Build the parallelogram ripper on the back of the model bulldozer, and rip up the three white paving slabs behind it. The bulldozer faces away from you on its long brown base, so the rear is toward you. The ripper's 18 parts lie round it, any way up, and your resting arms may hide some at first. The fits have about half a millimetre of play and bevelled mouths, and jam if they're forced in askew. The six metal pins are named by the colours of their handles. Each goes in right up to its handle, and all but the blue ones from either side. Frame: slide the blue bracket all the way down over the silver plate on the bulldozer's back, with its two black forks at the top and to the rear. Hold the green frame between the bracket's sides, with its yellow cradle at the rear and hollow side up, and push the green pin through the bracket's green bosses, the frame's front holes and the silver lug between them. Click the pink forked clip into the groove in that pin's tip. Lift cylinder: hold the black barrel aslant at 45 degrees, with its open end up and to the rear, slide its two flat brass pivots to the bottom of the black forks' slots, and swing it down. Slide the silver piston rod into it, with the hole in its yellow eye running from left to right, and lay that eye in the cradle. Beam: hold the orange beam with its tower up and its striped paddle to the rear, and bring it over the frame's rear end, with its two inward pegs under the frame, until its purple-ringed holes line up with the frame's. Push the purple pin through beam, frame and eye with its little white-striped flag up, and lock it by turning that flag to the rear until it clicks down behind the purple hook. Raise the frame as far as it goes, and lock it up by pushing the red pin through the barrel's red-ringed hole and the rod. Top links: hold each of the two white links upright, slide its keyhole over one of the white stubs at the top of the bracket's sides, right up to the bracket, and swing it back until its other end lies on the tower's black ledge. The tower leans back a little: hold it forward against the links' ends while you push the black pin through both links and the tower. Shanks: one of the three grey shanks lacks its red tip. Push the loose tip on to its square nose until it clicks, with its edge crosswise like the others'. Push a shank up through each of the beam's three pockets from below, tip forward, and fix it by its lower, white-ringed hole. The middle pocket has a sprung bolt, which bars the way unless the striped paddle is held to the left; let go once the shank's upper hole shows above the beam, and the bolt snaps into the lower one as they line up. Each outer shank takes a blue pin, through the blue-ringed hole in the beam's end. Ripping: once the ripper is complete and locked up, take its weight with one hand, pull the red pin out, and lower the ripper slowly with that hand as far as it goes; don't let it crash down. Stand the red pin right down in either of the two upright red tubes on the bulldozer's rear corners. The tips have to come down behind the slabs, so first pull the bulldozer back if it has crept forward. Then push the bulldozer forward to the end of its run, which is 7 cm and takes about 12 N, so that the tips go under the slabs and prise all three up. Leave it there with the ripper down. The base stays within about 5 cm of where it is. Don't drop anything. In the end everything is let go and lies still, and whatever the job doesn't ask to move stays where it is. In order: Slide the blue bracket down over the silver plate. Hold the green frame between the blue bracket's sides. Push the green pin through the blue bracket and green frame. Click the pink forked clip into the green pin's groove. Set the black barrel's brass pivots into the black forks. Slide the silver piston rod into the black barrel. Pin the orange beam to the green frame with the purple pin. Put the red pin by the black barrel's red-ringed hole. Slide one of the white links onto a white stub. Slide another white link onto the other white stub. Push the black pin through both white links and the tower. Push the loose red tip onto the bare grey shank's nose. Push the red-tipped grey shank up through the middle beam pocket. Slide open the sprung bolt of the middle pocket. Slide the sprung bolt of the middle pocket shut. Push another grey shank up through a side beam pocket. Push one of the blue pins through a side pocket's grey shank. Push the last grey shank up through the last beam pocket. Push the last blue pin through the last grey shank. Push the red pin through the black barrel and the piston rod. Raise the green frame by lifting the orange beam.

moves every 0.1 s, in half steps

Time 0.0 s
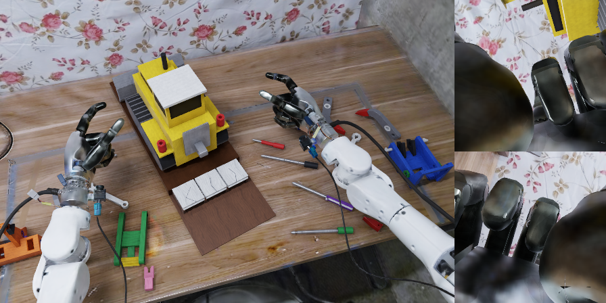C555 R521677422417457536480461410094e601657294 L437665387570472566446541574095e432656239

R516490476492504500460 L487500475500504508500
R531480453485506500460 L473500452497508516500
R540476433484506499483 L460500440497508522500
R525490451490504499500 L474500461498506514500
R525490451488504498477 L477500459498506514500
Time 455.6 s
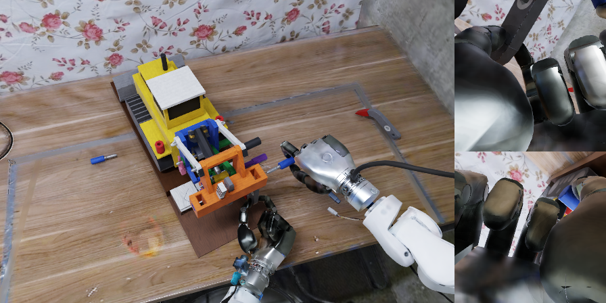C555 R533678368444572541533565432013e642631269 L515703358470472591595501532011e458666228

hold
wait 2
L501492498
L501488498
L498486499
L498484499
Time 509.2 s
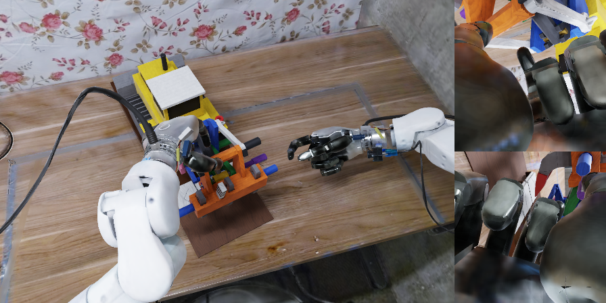C555 R536679373410476463542426447029e623637302 L491650356543587525452498588032e427648255

R456480522536484490500
R449482522534482483500
R442476524533482483500
R435472522530484484500
R438474517524486484500
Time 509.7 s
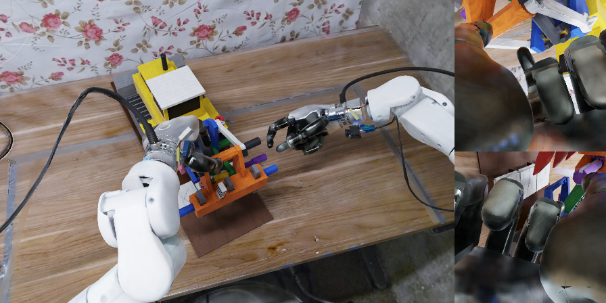C555 R524677378415501448540436434029e619633310 L491651356543587525452498588032e427648255

R446478511519488487500
R467484506511492493500
R473488506508494494500
R475494505509494492500
R472490504508492494500 Le492492504
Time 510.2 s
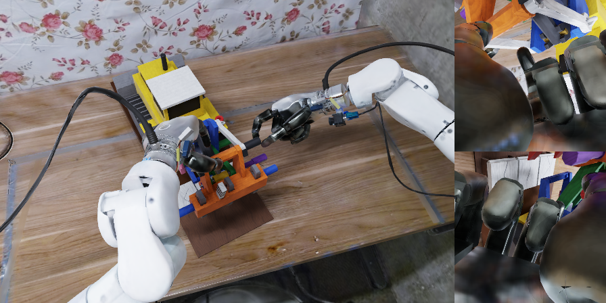C555 R516674380419513444539440430029e615631315 L491651356543587525452498588032e427648255

R476492503506494495500 Le492492504
R480494504506496495500
R484496504506496495500
R482494503506496495500
R483494501506496495500
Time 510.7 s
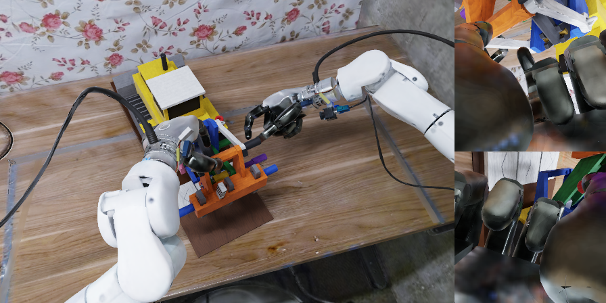C555 R512673381421519442538441429029e612630318 L491650356543587525452498588032e426647255

R485494500505496497500
R492496500
hold
hold
hold
R489506488 L504516501
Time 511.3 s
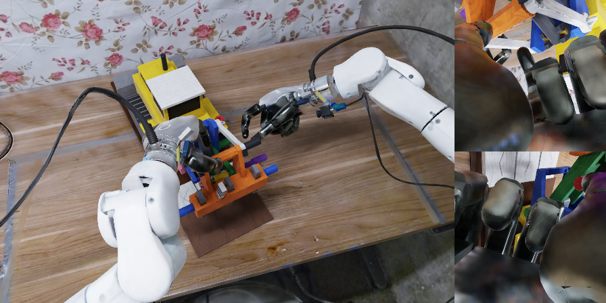C555 R511673381422521441539442428029e612630319 L491650356543587526452498588032e426647255

R482510478 L510528503
R484510476 L509530499
R485510481 L511526499
R486508485 L510522503
R488506486 L510520503
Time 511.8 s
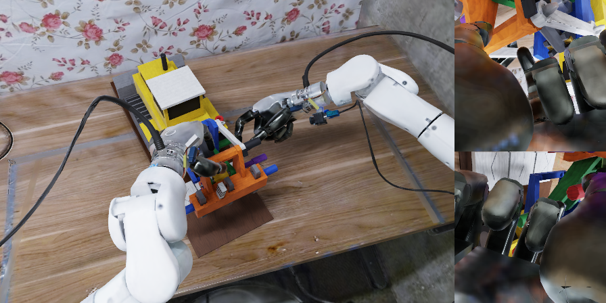C555 R507674377422521441539443428029e612631318 L493655356543587526452498588032e428650254

R489504488 L508518502
R488504490 L507516504
R487506488 L508518502
R491506489 L506516502
R494502494499498497490 L506510502499502502490
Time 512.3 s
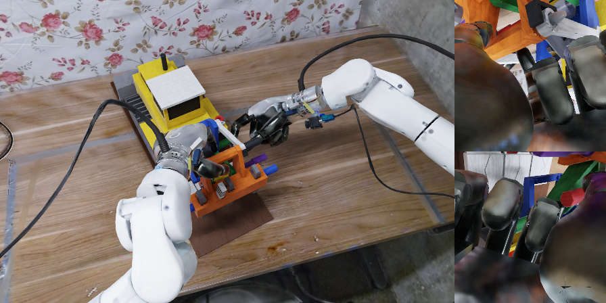C555 R505675375422521441539442428028e611632317 L494658357543587526452498588031e429651253

R494500500499498497490 L507504504499502502490
R496496501500500500493 L505500504500500500492e512508502
Le511508497
hold
L500504500
